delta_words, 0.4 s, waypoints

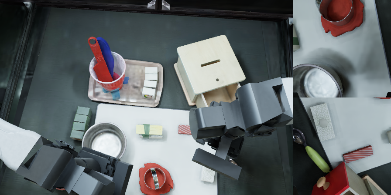R 182 659 186, -6 100 5, -91 -8 41, 44. L -139 717 79, 32 94 11, -28 20 -94, 37. Camera 796, 0 94 35, 100 0 0

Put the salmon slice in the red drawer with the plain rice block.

R left 13 down 4 near 4 tipnear 7 cw 23 tipleft 2 close 1 L right 5 down 19 away 3 tipaway 0 close 1
